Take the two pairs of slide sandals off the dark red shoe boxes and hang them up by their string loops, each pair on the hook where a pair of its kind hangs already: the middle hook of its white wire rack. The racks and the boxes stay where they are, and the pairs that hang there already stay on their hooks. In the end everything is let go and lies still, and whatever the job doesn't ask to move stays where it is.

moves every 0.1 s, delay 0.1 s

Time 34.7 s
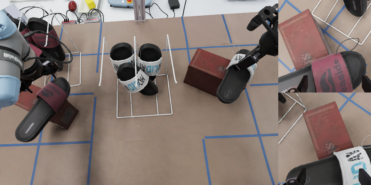C564 R579639343478596515576507564089 L400641327479597507574511567089

R519502509494491500500 L507501495496489503500
R518502508495491500500 L507501495497489503500
R516502508495492501500 L506501496497490503500
R515502507496492501500 L506501496498491502500
R513502506496494501500 L505502497498492502500
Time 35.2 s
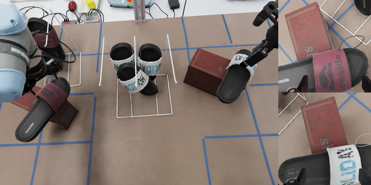C564 R584639345477597508570511571089 L402641325475597501565516574089

R512503505496494501500 L505502497498493502500
R510504504496495500500 L504502497498494502500
R510504504497495500500 L504501498498494502500
R509505504497495501500 L504501498499494502500
R508504504497496501500 L504501498499495501500
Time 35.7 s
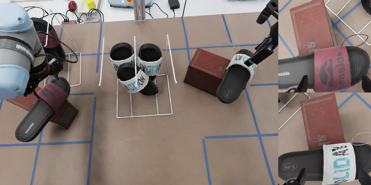C564 R587639347476597503566514574089 L404641324474596497559518579089

R507504503497496501500 L503501498499495501500
R507504503498497501500 L503501498499496501500
R506504502498497501500 L503501499499496501500
R506504502498497500500 L503501499499497501500
R505503502498497500500 L502501499499497501500
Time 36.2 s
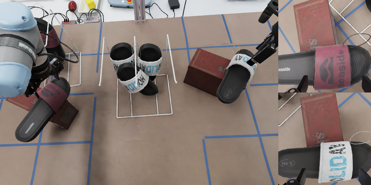C564 R590640347476597500563516576089 L405641324473596495555520581089

R505503502 L502501499499497501500
R504503502 L502501499499497501500
R504503502499498501500 L502501499
R504503502 L502501499
R504503502498498501500 L502501499499498501500
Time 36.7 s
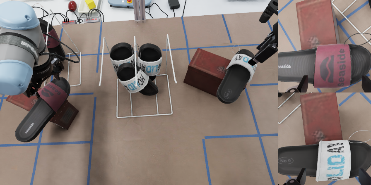C564 R591640348476597498561517577089 L405642323472596493552521583089

R504503502
R504503502498498501500 L501501500499498501500
R504503502 L501500500
R504503502499498500500 L501500499500498501500
R504503502
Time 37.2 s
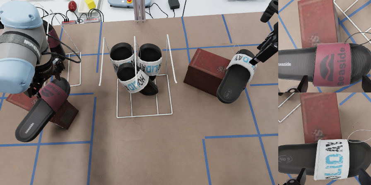C564 R592641348475597496560518578089 L406642323471595491550522584089

R503502501
R502502501
R501502501
hold
hold
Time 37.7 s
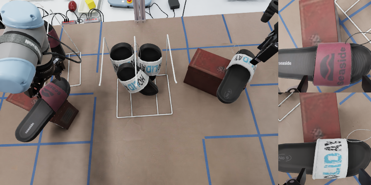C564 R592641349475597496559518579089 L406642323471595491548523584089

hold
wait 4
R499505499 L498506500
R497511499 L496512499
R496517499 L495517499
R495521499 L494521498
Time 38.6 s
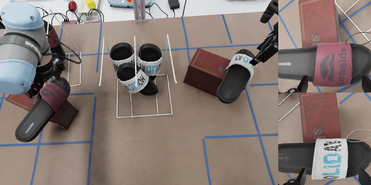C564 R593642349475597496559519579089 L406642323471595492549522584089

R493523499 L493523498
R493524499 L493523498
R494521499 L494520498
R495518500 L495517498
R495515500 L495514499
